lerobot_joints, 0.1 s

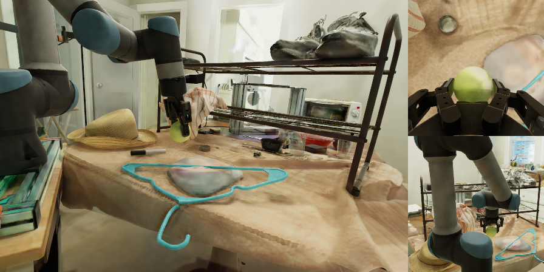R joints -213 -94 138 -144 -83 -36, 424 -74 99, 23 1 -97, 7 -100 0, 62. Camera 183 -666 232, 47 85 -23, 88 -46 8
{"j1.pos": -212.6, "j2.pos": -94.1, "j3.pos": 137.8, "j4.pos": -144.3, "j5.pos": -82.6, "j6.pos": -35.9, "grip.pos": 73}

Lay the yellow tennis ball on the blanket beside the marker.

{"j1.pos": -213.0, "j2.pos": -94.1, "j3.pos": 145.3, "j4.pos": -149.0, "j5.pos": -84.0, "j6.pos": -37.6, "grip.pos": 26}
